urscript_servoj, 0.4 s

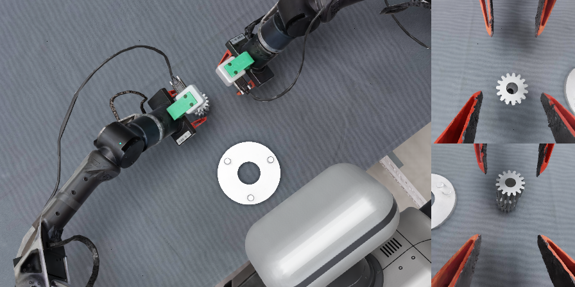R joints 21 137 -69 -3 -45 -27, 410 -96 91, 2 65 -76, 100 -1 1, 58. L joints -22 151 -75 7 45 21, 415 7 96, -1 -65 -76, -100 3 -1, 65. Camera 265 63 1344, 5 -4 -100, -62 -79 0
servoj([0.3699, 2.3888, -1.2061, -0.0567, -0.7822, -0.4717]) # right
rq_move(90) # right
servoj([-0.3871, 2.6299, -1.3158, 0.1219, 0.7928, 0.3725]) # left
rq_move(70) # left

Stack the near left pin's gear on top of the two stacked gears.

servoj([-0.4350, 2.5777, -1.2728, 0.0703, 0.8202, 0.3803]) # left
rq_move(68) # left
